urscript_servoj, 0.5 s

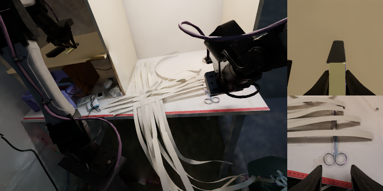R joints 53 114 74 -13 15 19, 331 27 84, 55 30 -78, 49 -87 1, 37. L joints 47 109 107 -61 14 27, 343 652 232, 47 16 -87, 30 -95 -1, 19. Camera -88 1 422, 61 47 -63, 44 -87 -23
servoj([0.9281, 1.9933, 1.2907, -0.2310, 0.2662, 0.3274]) # right
rq_move(150) # right
servoj([0.8174, 1.9035, 1.8645, -1.0682, 0.2358, 0.4644]) # left
rq_move(201) # left

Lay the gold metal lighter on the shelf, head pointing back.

rq_move(151) # right
servoj([0.8163, 1.9193, 1.8713, -1.0696, 0.2386, 0.4416]) # left
rq_move(113) # left
